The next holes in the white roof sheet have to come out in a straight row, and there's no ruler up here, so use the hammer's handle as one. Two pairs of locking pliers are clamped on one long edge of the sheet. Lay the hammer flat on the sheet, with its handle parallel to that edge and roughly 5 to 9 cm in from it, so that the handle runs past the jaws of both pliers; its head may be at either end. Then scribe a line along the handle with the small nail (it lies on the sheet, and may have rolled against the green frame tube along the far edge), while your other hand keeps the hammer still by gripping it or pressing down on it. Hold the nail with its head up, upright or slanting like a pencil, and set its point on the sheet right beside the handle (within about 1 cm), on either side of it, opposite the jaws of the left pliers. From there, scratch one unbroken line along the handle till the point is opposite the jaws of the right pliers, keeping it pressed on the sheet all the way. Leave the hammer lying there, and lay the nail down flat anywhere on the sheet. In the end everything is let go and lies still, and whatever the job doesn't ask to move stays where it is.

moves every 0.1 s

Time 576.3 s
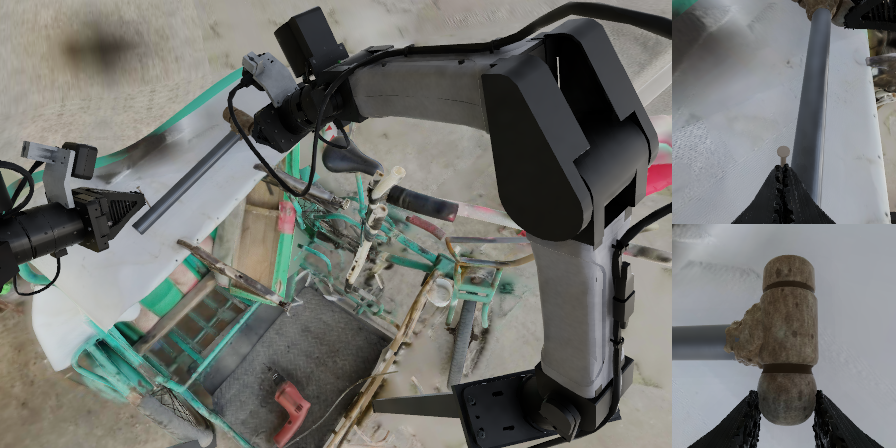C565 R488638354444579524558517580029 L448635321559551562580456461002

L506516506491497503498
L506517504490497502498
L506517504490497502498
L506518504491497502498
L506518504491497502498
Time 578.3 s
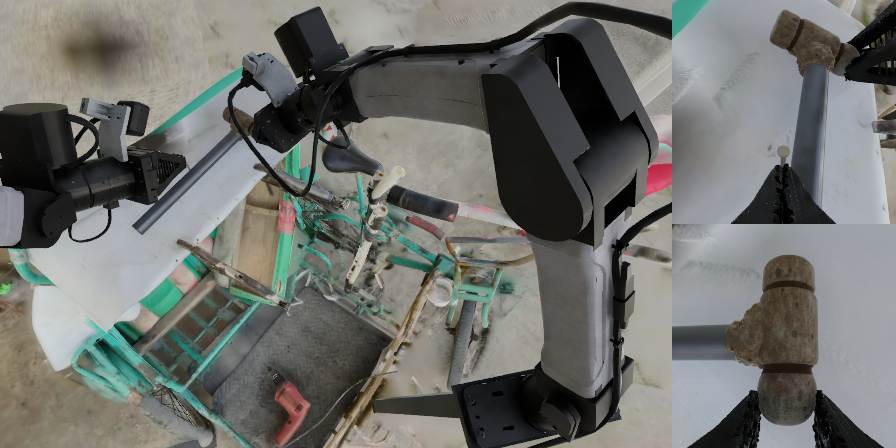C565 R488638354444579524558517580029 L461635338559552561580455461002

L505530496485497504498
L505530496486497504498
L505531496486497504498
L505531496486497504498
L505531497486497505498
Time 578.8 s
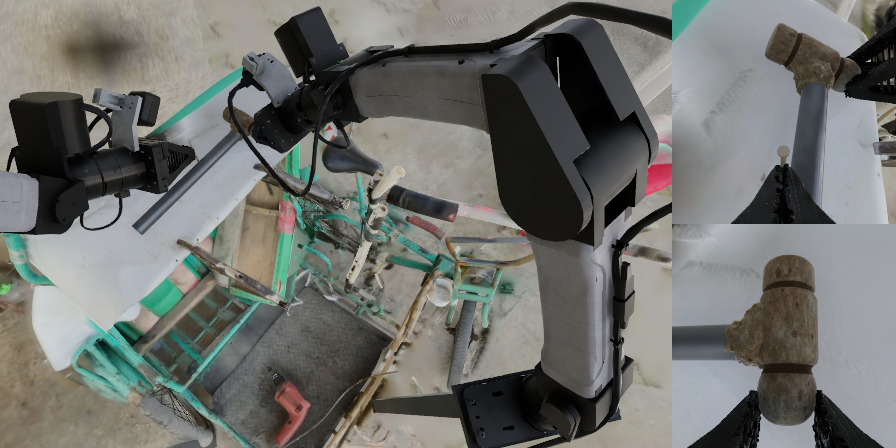C565 R488638354444579524558517580029 L463635342560553561580454461002

L505532496486497505498
L505532496486497505498
L505532496486497505498
L505533496486497505498
L506533496486497505498
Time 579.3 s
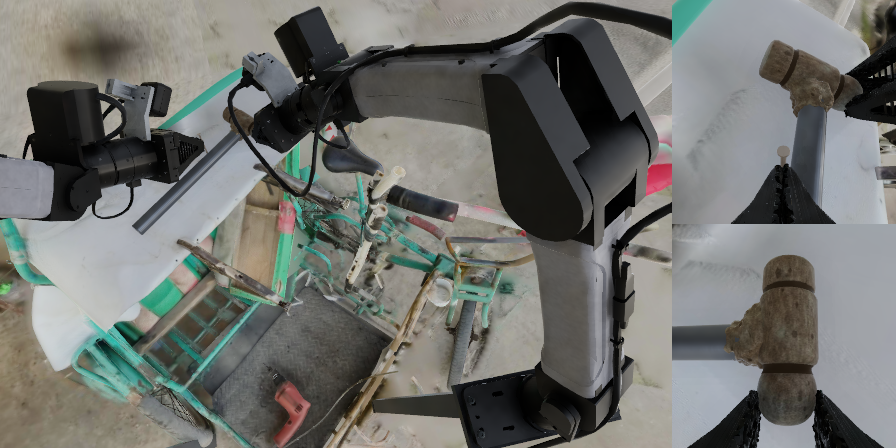C565 R488638354444579524558517580029 L466635346560553560580454461002

L506534496486497505498
L505534495486497505498
L505534495486497505498
L505535494486497505498
L505535494486497505498
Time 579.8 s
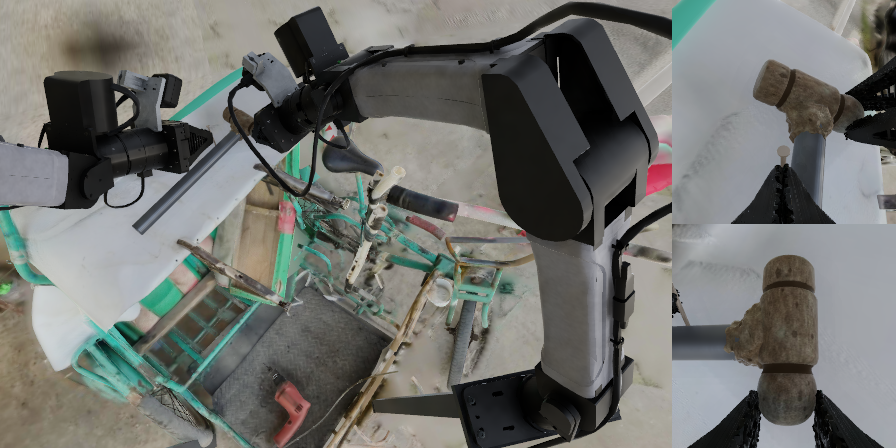C565 R488638354444579524558517580029 L469635349560553560580454461002

L503535492486498506498
L503535492486498506498
L503536492486498506498
L503536492486497506498
L501536489486497506498
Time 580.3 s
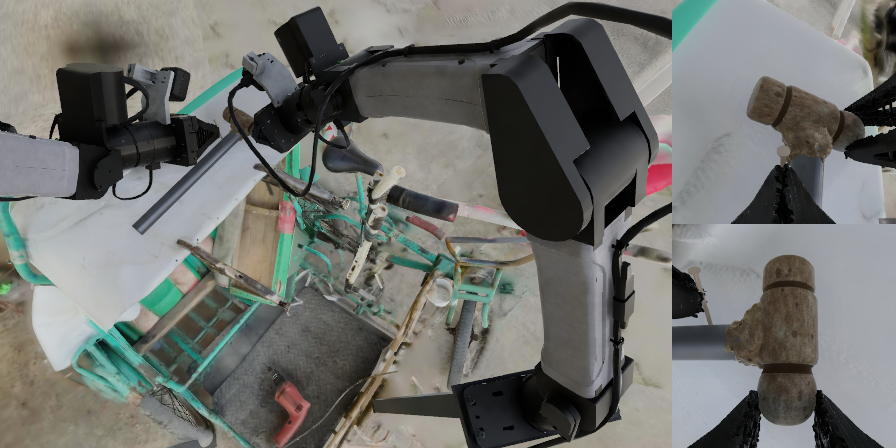C565 R488638354444579524558517580029 L471635352560553560580454461002

L499536487486497506498
L499536485486497506498
L499536486486497506498
L498536485486497506498
L498536485486497506498
L498536485486497505498
L498536485486497505498
L497521489489498505498
R500500500 L495507493492499504498
L494493497494499503498
L493493497494499503498
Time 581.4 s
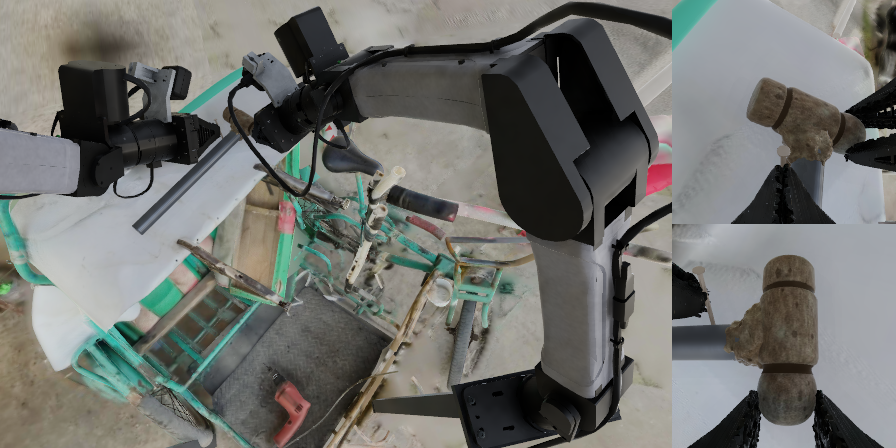C565 R488638354443579524558517580029 L471636353560554559580453463002

L492479500497499503498
L492466503500500502498
L491458507502500501498
R500498500500500500514 L487459505498498503498
R500496500500500500511 L482463503493495505498
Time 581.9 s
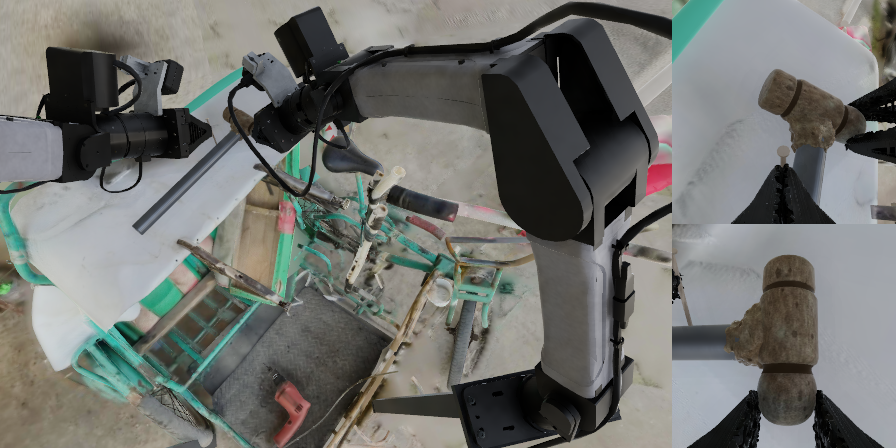C565 R488638354444579524558517580034 L468633351557561555581451469002

R500493500500500500521 L480470497487494506498
R499487502501500501511 L476479493483492508498
R508480497501499501506 L474492489479491509498
R518473492500499501500 L474502485477490509498
R522461487 L475506484476490508498
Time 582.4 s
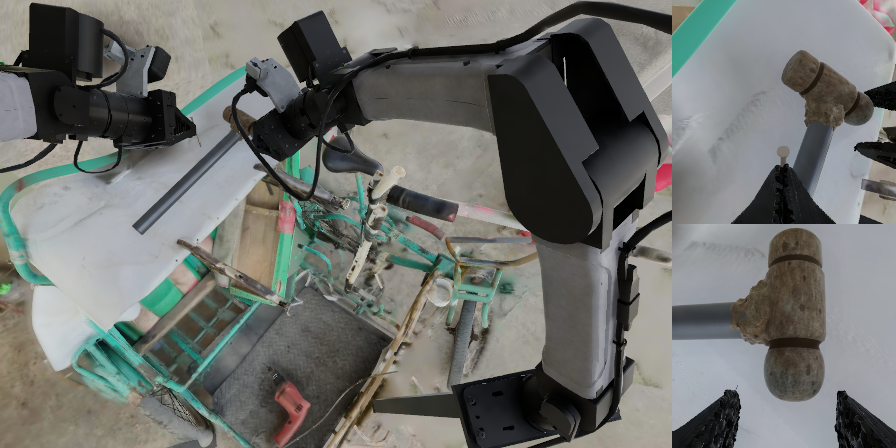C565 R491638350445581521558518579049 L463630348551575543586451484002

R523448489 L476511483475490508498
R514446497503498504500 L479512486480492507498
R505436504506497506500 L479515485480493508498
R500432506507497507500 L479515482479493508498
R498434507507497507500 L480510487481493508498
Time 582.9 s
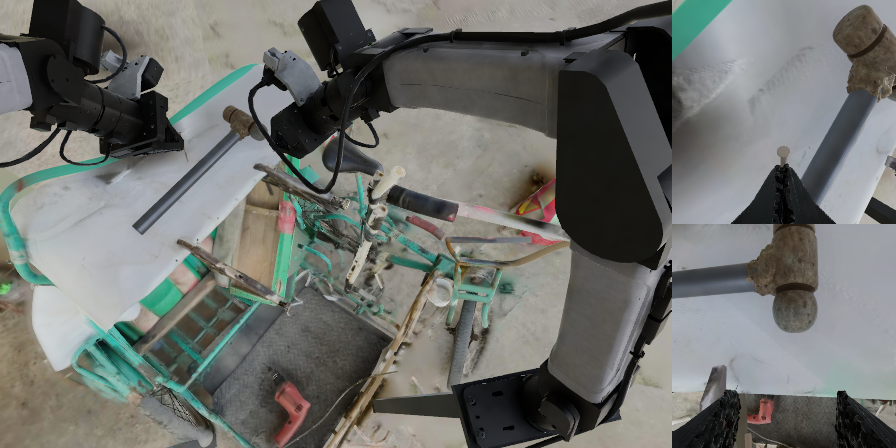C565 R497630347448583519559519578049 L458634344545585527588453500002

R496425511509497508500 L478506485479492508498
R495418513510497509500 L475505482477492509498
R495427512510497509500 L479504484481494508498
R495451509508498507500 L477504480479494508498
R496475505505499504500 L477505475476493509498
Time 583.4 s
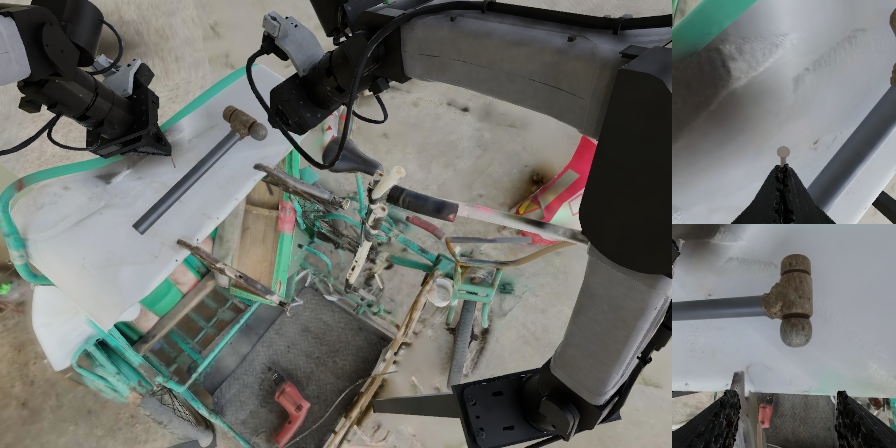C565 R497619349446582521559518579049 L454635341539591513590459514002

R496481505504499504500 L475505475473493510498
R495480505504499504500 L474505472472492510498
R495480505504499504500 L475505470473493510498
R495480505504499504500 L476506468474494509498
R495480505504499504500 L480510471477495508498
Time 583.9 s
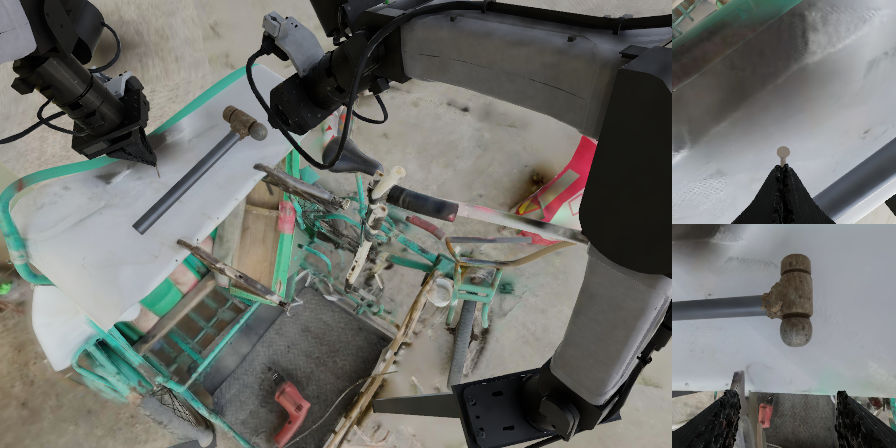C565 R497619349446582521559518579050 L448638337534594493591469528002

R495480505504499504500 L483515474481496508498
R496480505504499504500 L486512478485497507498
R496480505504499504500 L489511483489498506498
R496481505504499504500 L490514485491499506498
R496481505504499504500 L490518485492500505498
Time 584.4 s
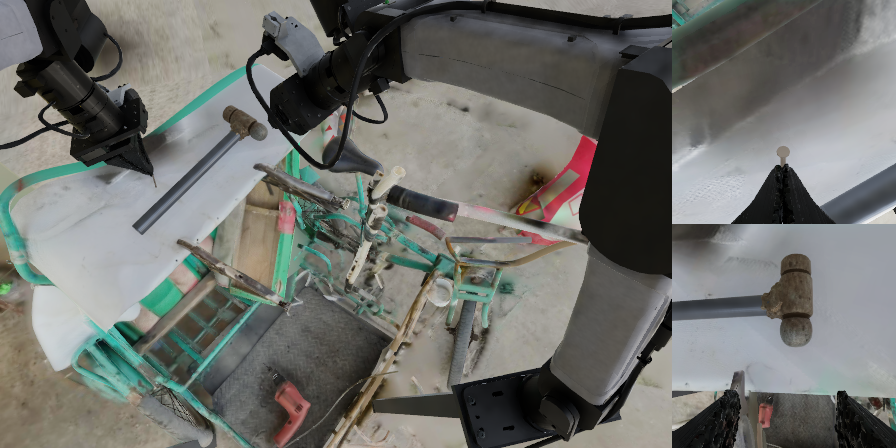C565 R497619349446582521559518579050 L447640335533594487590473533002

R496481505504499504500 L490518485492500505498
R496481505504499504500 L491515485492500505498
R496481505504499504500 L493512486493501505498
R496481505504499503500 L494509487494501504498
R497483505504499503500 L495507488495501504498
R498487503503499502500 L496504488495502504498
R500493501 L496505488495502504498
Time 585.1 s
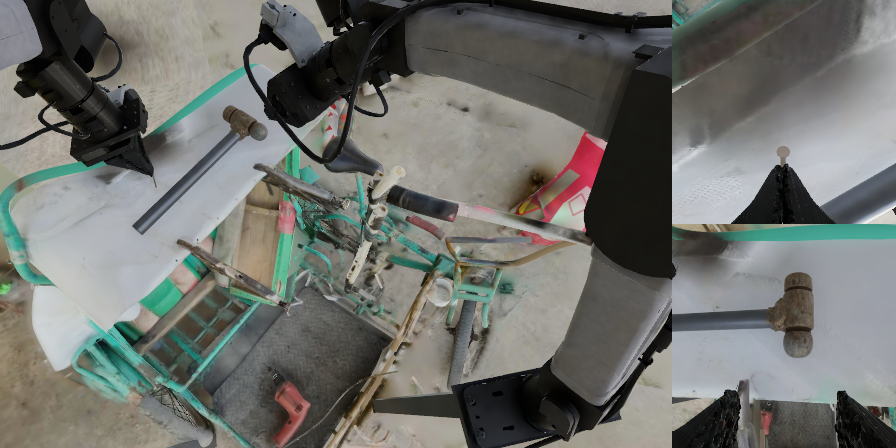C565 R496615350444580523558518580050 L447640335533594487590473533002

R500496501 L494505488495501504498
R500496501 L494505488495501504498
R500496501 L494505488495501504498
R500496501 L494505488495501504498
R500496501 L494505488495501504498
R500496501 L494505488495501504498
R500496501 L494505488495501504498
R500496501 L494505488495501504498
R500496501 L494505488495501504498
R500498501 L494505488495501504498
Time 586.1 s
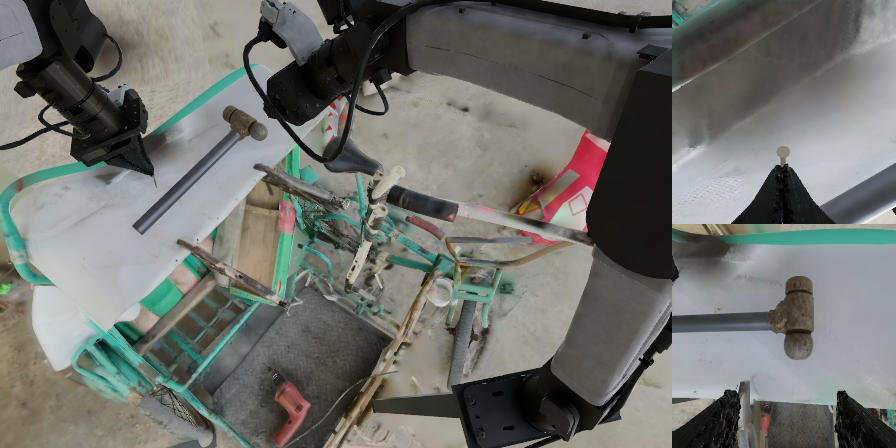C565 R496614350444579523557517580050 L447640335533594488590472533002

L494505488495501504498
L494505488495501504498
L494505488495501504498
L494504488495501504498
L494505488495501504498
L494505488495501504498
L493505488495501504522
L494505488495501504522
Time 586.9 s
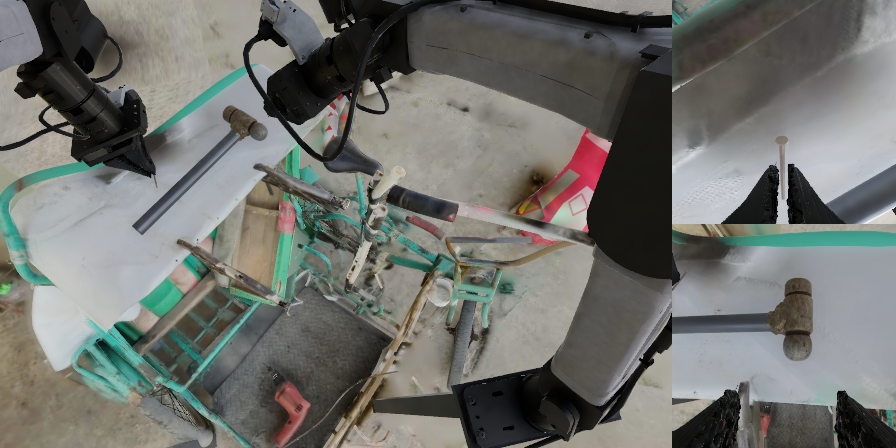C565 R496614350443579523557517580050 L447640335534593487590472533015

L494504489495501504516
L493502490496502504500
L492503490496502505500
L492503490496502505500
L495480497500501503500
L497457505504500501500
L493443505506500501500
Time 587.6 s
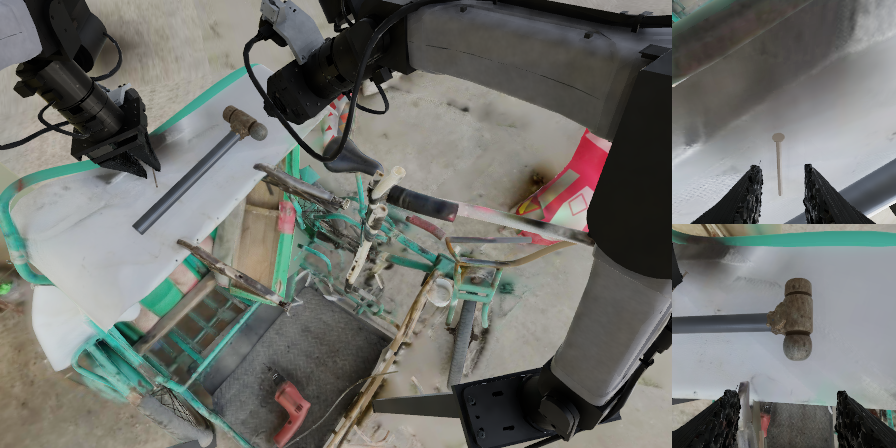C565 R496614350443579523557517580050 L447638336534593489590471533023

L489432504508501502500
L488431496507501502500
L487432492507501502500
L489450490504501502500
L493468489
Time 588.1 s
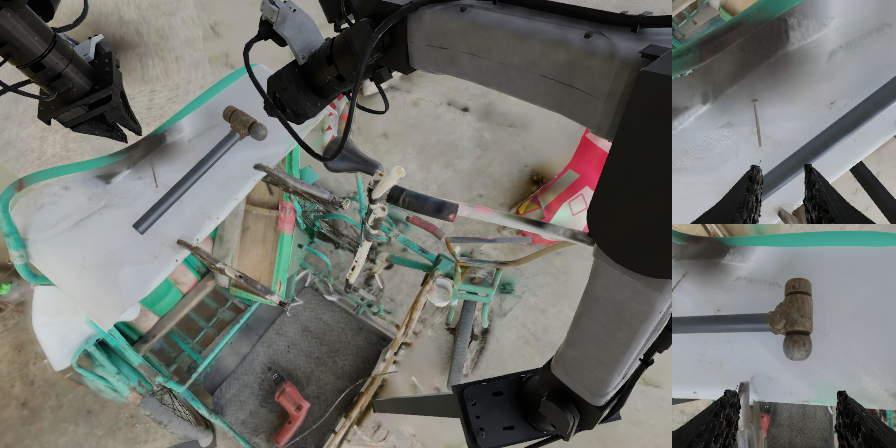C565 R496614350443579523557517580050 L445623339534594498590468530023

L497483489499502501500
L498489490498502501500
L499492490497501501500
L499495490497501501500
L499494490497501501500
L499494490497501501500
L499494490497501501500
L499494490497501501500
L498494490497501501500
L498494490497501501500
L498494492497501501500
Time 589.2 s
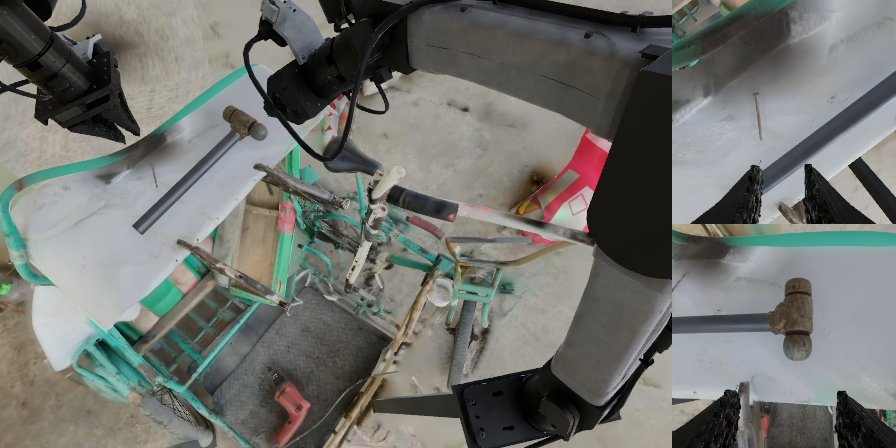C565 R496614350443579523557517580050 L445622338534594497590469531023

L499495493
L499494494
L498494496
L498494496
L498495497
